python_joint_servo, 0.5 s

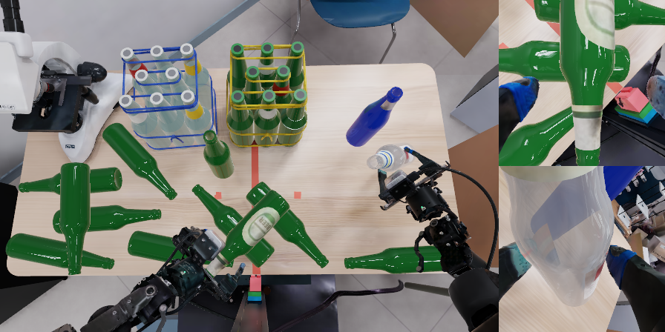R joints 12 60 -46 56 19 -1 30, 350 -327 144, 88 24 -40, 46 -62 63, 63. L joints 19 -60 40 127 -37 6 26, 150 63 151, 39 -57 -73, -70 -70 17, 92. Camera 155 -4 873, 25 2 -97, -1 -100 -2
right.servo_j([0.206, 1.044, -0.804, 0.985, 0.332, -0.022, 0.525])
right.gripper.move(0.063)
left.servo_j([0.329, -1.039, 0.692, 2.212, -0.652, 0.113, 0.447])
left.gripper.move(0.092)

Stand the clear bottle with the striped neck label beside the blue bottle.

right.servo_j([0.254, 0.932, -0.613, 0.890, 0.512, 0.132, 0.402])
right.gripper.move(0.022)
left.gripper.move(0.093)
